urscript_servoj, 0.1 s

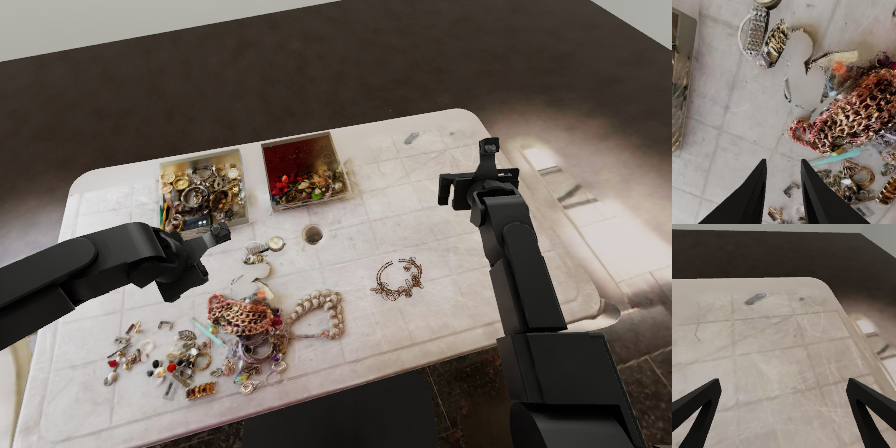R joints -6 8 0 -86 0 0 33, 616 -271 150, 86 -9 -50, -2 -99 15, 99. L joints 18 -55 -53 104 39 -12 -61, 418 272 113, 17 -9 -98, -83 -55 -9, 26. Torso joints 20. Base. Camera 217 27 650, 50 -2 -87, -2 -100 1
servoj([-0.1130, 0.1387, -0.0073, -1.5081, 0.0086, 0.0006, 0.5821]) # right
rq_move(2) # right
servoj([0.3070, -0.9620, -0.9312, 1.8103, 0.6744, -0.2023, -1.0649]) # left
rq_move(189) # left
set_torso([0.020])
set_base([0.000, 0.000, 0.0000])

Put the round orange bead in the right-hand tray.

servoj([0.2592, -1.0163, -0.9258, 1.8549, 0.6612, -0.2522, -1.0520]) # left
